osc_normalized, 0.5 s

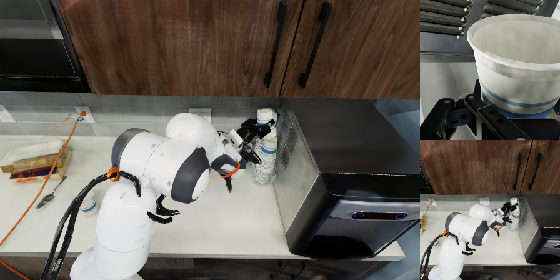R 632 -476 404, 51 -81 30, 84 41 -34, 73. Camera -150 -208 1004, 73 -2 -68, -1 -100 2

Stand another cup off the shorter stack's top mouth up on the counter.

[-0.004, 0.034, -0.004, -0.022, 0.024, 0.003, -0.64]
